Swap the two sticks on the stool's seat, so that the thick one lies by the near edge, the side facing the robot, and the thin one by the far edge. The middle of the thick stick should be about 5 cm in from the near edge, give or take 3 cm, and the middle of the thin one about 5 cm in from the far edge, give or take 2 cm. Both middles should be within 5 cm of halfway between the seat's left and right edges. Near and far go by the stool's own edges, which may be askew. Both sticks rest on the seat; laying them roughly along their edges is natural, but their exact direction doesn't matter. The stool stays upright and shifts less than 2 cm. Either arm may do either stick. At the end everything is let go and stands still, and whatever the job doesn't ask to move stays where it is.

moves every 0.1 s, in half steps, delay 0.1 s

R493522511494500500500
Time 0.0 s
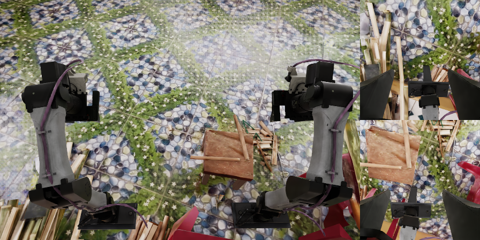C558 R595664354496589545600502504087 L418663351499589546600500504087

R488544519490498499500
R475590540480498498488
R466624555472498496488
R465646557466500497484
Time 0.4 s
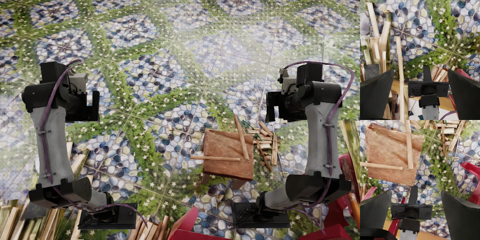C558 R591676359494593537600503508076 L418663351499589546600500504087

R468652555463502495490
R472650548465502493486
R472648546467500493491
R475650540467500493488
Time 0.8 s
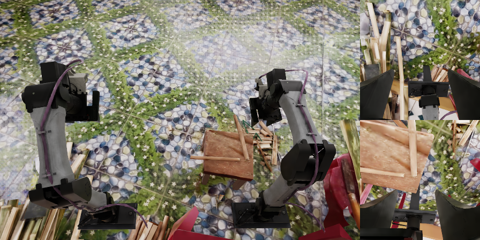C558 R585702368495598517599504510058 L418663351499589546600500504087

R477654538467500493492
R484632525471500494495
R487610517477500494500
R493568515490500495500
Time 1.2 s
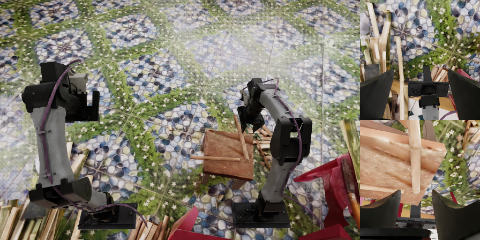C558 R581725372496600497599504510051 L418663351499589546600500504087

R497544514
R499522512
R501512508
R500510502
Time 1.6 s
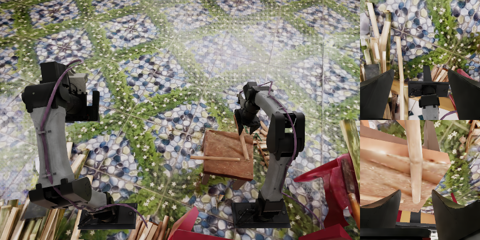C558 R581730374497600497599504511051 L418663351499589546600500504087

R500510502
R500510502
R500510502
R500508500
R502506500
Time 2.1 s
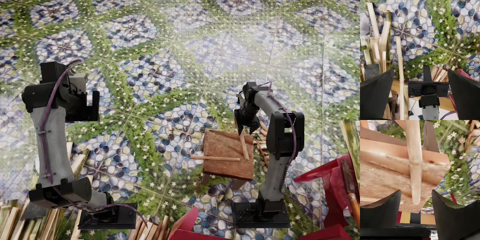C558 R580730374498600497599503511051 L418663351499589546600500504087

hold
hold
hold
hold
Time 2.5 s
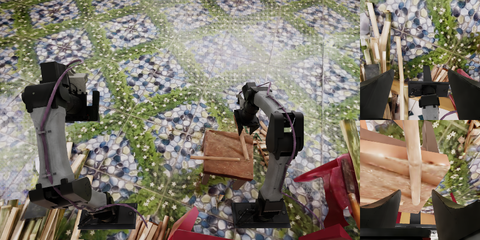C558 R581731374498600497599502510051 L418663351499589546600500504087

R496516498
R492532497
R493544493
R495550492
R498538496
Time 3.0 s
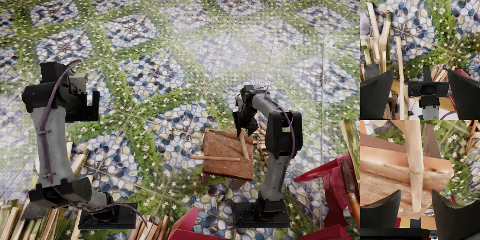C558 R580738374498600497599502510051 L418663351499589546600500504087

R498526496
R498510498
hold
R498502500498500500495
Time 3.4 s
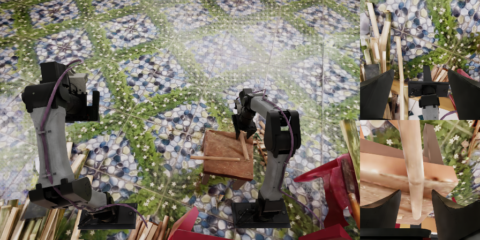C558 R580741374499600496599502510051 L418663351499589546600500504087

R498502500498500500495
R498500500500500502492
R498500500500500502492
R498500500500500502492
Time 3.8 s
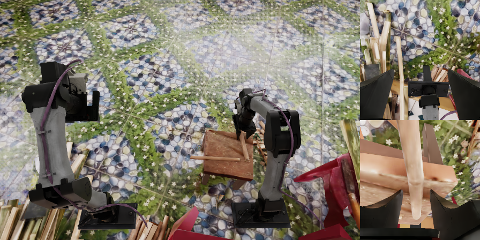C558 R580741374499600497599501510041 L418663351499589546600500504087

R498500500498500502492
R498500500498500502492
R498500500500500502492
R498500500500500500492
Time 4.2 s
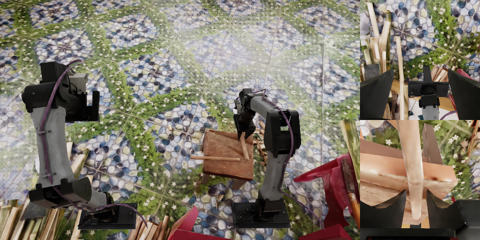C558 R580741374499600496599501510031 L418663351499589546600500504087

R500500500500500500492
R500500500500500500492
R498500500500500500492
R498500500500500502492
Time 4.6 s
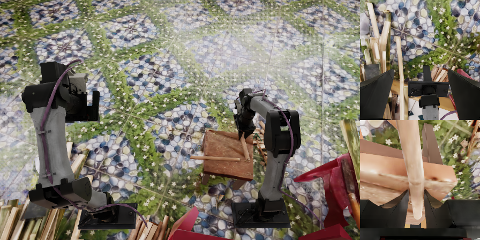C558 R580741374500600496599501510024 L418663351499589546600500504087

R500500500500500502495
R500500500500500500506
hold
hold
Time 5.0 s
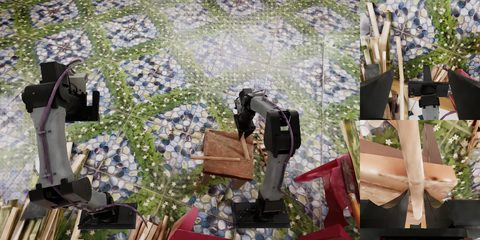C558 R580741374500600496599501510024 L418663351499589546600500504087

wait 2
R499484506
R499468510
R499452514
R498440520506500501500
R497444510508492501500
R494450497510486501500
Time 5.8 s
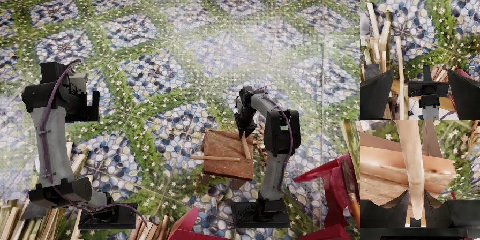C558 R580737373500600492599501510024 L418663351499589546600500504087

R488456481510470501500
R485456467510456503500
R485460461510448503500
R485464463512444503500
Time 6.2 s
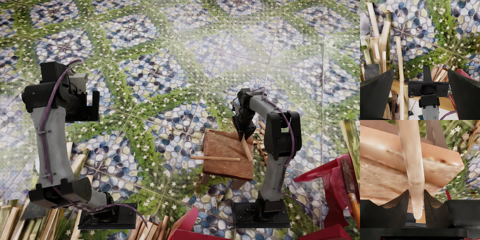C558 R578735366500600491597502526024 L418663351499589546600500504087

R485466463510442503500
R485468463510440503500
R485468465512440503500
R485470463510440503500
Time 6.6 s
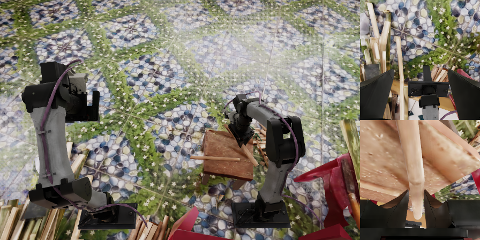C558 R576735358501600491585504552024 L418663351499589546600500504087

R485470465510442503500
R487474465510442503500
R487474465510442505500
R485474463510440505500
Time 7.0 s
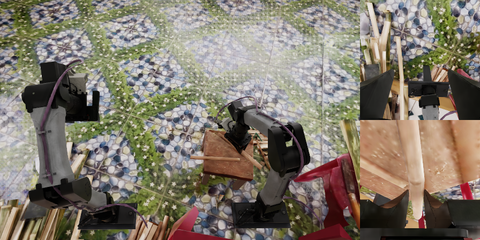C558 R574734350502600491567505574024 L418663351499589546600500504087

R485476465510440505500
R483478463510440505500
R483480463508442505500
R483480463508442505500
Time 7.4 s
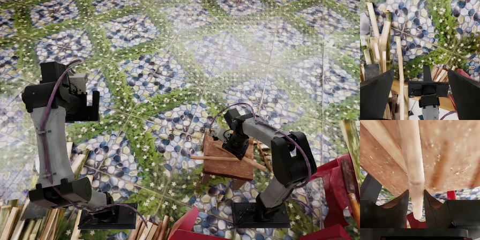C558 R572733342503600492543506590024 L418663351499589546600500504087

R483480463508442505500
R481482463508442505500
R483482469508448505500
R486484475508454505500
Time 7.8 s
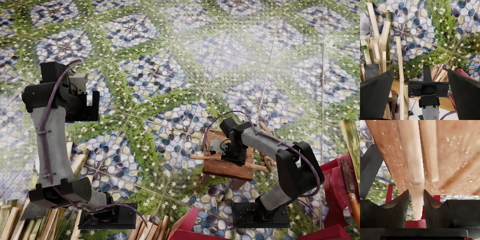C558 R569732334504600493516506599024 L418663351499589546600500504087

R491494485506466505500
R491504491506476503500
R494512499506484503500
R496512500506490503500
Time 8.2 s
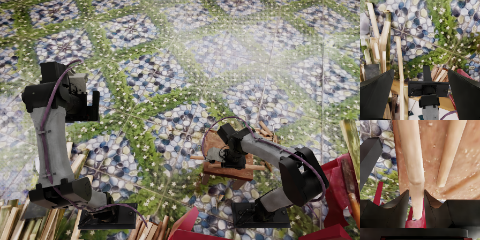C558 R568734332504600495502505600024 L418663351499589546600500504087

R500510502504494504500
R500510500
R500510500
R500512500
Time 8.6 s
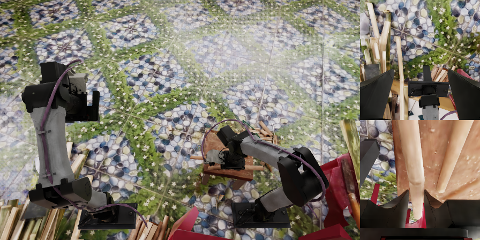C558 R568737332503600496501504600024 L418663351499589546600500504087

R500512500
R500506500
hold
hold
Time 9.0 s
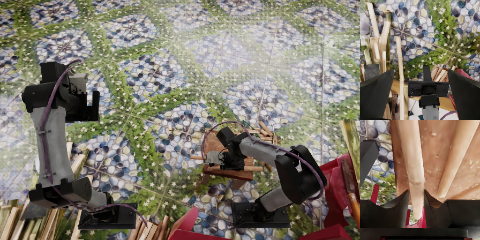C558 R568739332503600496501504600024 L418663351499589546600500504087

hold
hold
R498496502
R498496502
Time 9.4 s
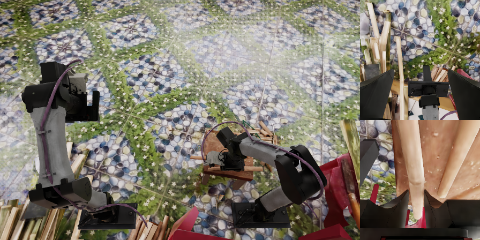C558 R568739331503600496500504600024 L418663351499589546600500504087

R498496502
R498496502
R498496502
hold
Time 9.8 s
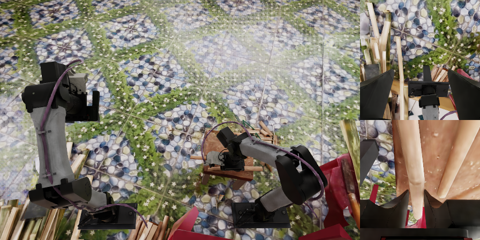C558 R568738332502600496499504600024 L418663351499589546600500504087

hold
hold
R500504500500500500490
R500510500
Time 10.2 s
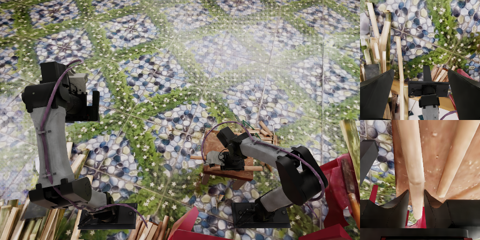C558 R568738332502600497499503600024 L418663351499589546600500504087

R502510498
R502510496
R502506496498500498522
R502504498498500498522
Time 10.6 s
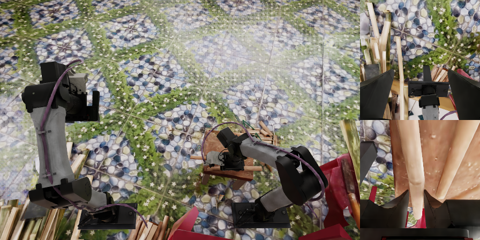C558 R568739332501600498499502600029 L418663351499589546600500504087

R502490498498500498516
R502476498
R487460509
R466446529504502502500
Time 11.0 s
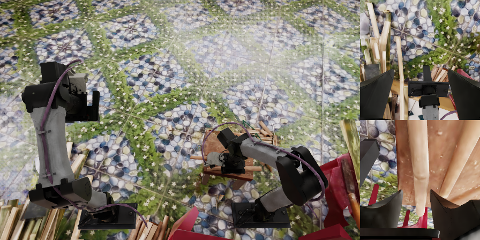C558 R569738330503600494499506600045 L418663351499589546600500504087

R428454556508504503500
R405470566504508502500
R406490558500510498500
R422498547498512498500
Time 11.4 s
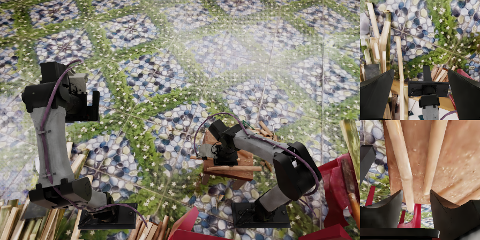C558 R556732340501600498498502600045 L418663351499589546600500504087

R445500533498512498500
R462502523500510498500
R479504512498508498500
R486502505
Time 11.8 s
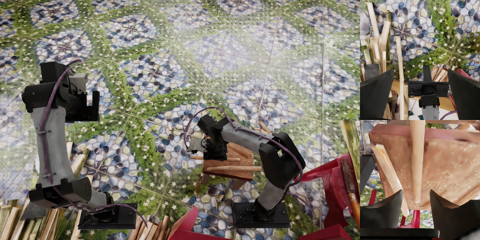C558 R549732344501600498502502600045 L418663351499589546600500504087

R490500505
R492500505
R492502505
R492502505
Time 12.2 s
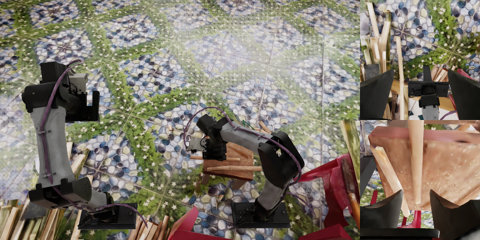C558 R549732344502600498503502600045 L418663351499589546600500504087

R492502503
R496500502
hold
hold
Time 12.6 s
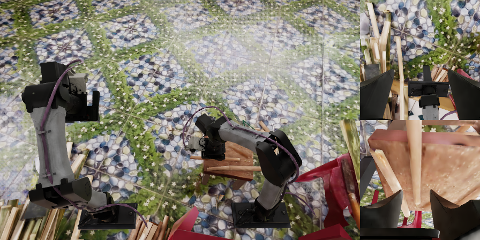C558 R548732344502600497504503600045 L418663351499589546600500504087

hold
hold
R496514498
R492528497
R496540494
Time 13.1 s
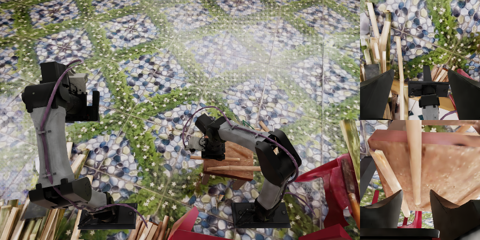C558 R547733345502600497504503600045 L418663351499589546600500504087

R501546492
R511542487
R511536485
R511524487
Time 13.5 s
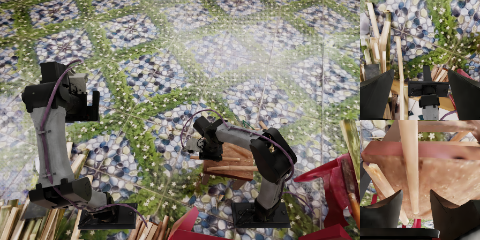C558 R546738345501600498504502600045 L418663351499589546600500504087

R511518487
R509514487498498498495
R509514487498498498495
R509512487498498498492
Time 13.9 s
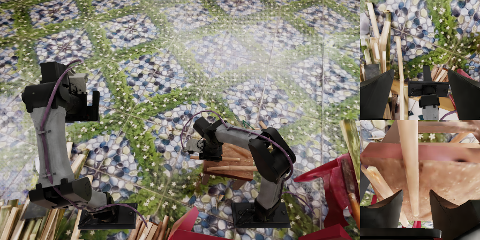C558 R546739345501600498504502600041 L418663351499589546600500504087

R509512487498498498492
R507508491498498498492
R504504496500498498492
R502502498500498500492
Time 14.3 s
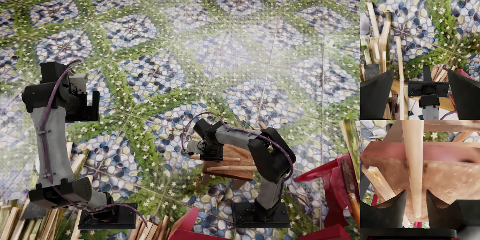C558 R547740344502600497504503600030 L418663351499589546600500504087

R502502496500500500492
R503502494498500500492
R503502492498500500492
R501502492496500500492
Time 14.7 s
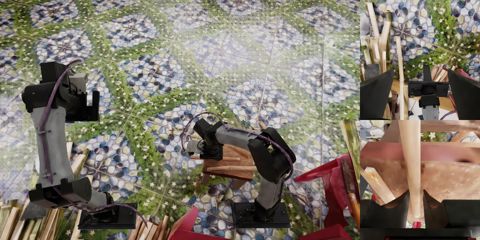C558 R547740345503600499503501600019 L418663351499589546600500504087

R501502490496500500492
R501502492496500500493
R501502492496500500495
R499502492496500500495
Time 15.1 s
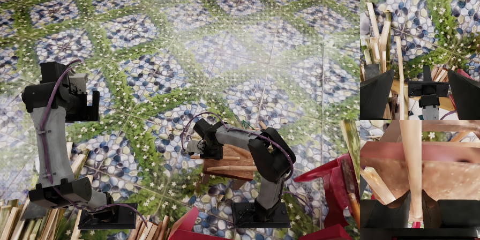C558 R547740345503600499503501600017 L418663351499589546600500504087

R499502492496500500506
R499502492
R500502494
R500502494
R500502494
R500502494
R500502494
R500502494
R498482498
R498464504
R493446517
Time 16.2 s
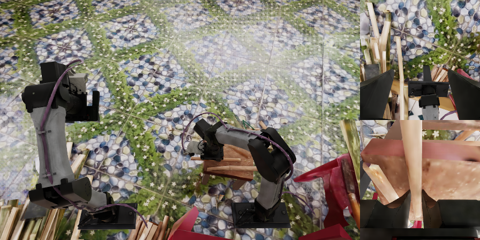C558 R549740341505600491503508600017 L418663351499589546600500504087

R483432538515500507500
R490432553519502508500
R503438560521502508500
R517450581521502508500
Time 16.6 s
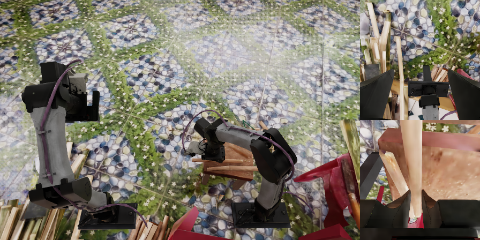C558 R549735340505599489503511599017 L418663351499589546600500504087

R536458599519502506500
R539464603518502504500
R541472603516498503500
R544482601512498499500
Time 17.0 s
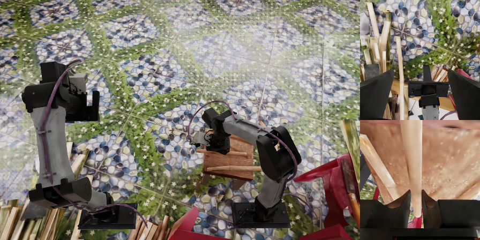C558 R555732351501600492506508600017 L418663351499589546600500504087

R546486597512498499500
R544484595512498499500
R541482587512498499500
R532482578514498499500
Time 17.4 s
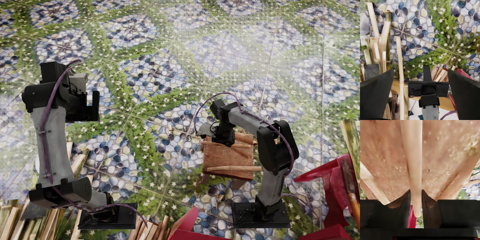C558 R561732361501600492508508599017 L418663351499589546600500504087

R527492564512498497500
R523500556512498497500
R518500551512498497500
R516500545512500497500
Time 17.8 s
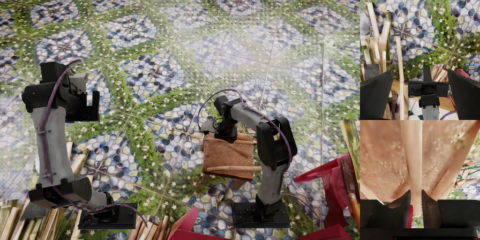C558 R564734364501600490507510599017 L418663351499589546600500504087

R510500543514500497500
R509504541514500497500
R511506535512500497500
R513508531510500495500
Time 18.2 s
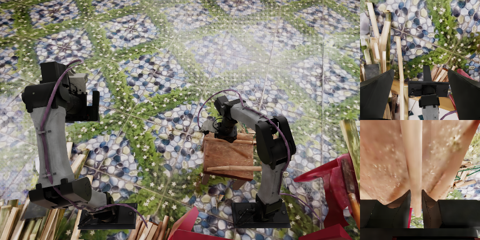C558 R564736366500600493506507600017 L418663351499589546600500504087

R514512525508500495500
R516514523508502495500
R516508523508502495500
R516500525508502495500
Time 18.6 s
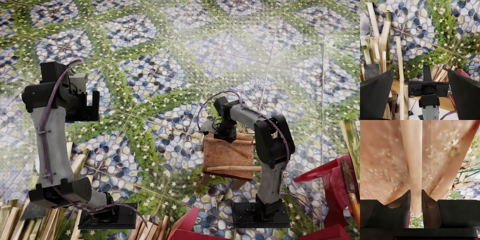C558 R564738366500600493506507600017 L418663351499589546600500504087

R516498525508502495500
R514498525508502495500
R514496525508502495500
R514496525508502495500
R514494525508500495500
